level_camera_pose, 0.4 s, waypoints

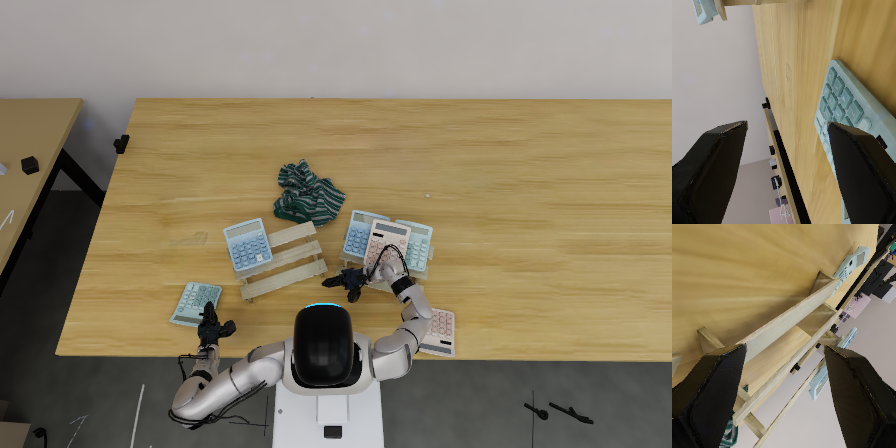R -27 1100 441, -86 51 4, -47 -76 -46, 46. L -384 1104 358, -19 28 94, -2 96 -29, 46. Camera 1192, 0 86 51, 100 0 0
R493775360414551504453424454046 L404776340481528594498596471046

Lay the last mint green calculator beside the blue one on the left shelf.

R502761344407534483475412459046 L386779325484546588492588453046
